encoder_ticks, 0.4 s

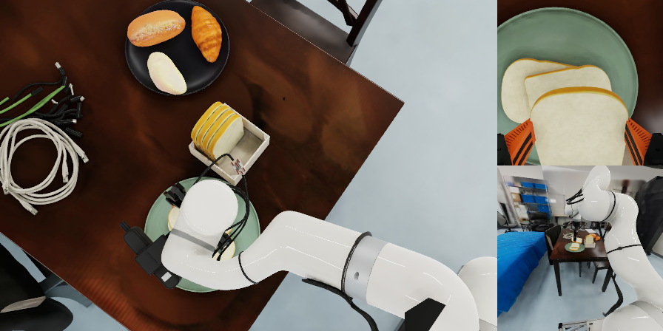R joints 11 -48 -114 -2 -56 -66, 780 146 104, 19 1 -98, 97 -18 18, 97. Camera 558 249 1429, 15 -20 -97, -81 -58 0
2175,1507,752,2023,1405,1293,97

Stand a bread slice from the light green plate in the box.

2149,1622,929,2033,1601,1406,95
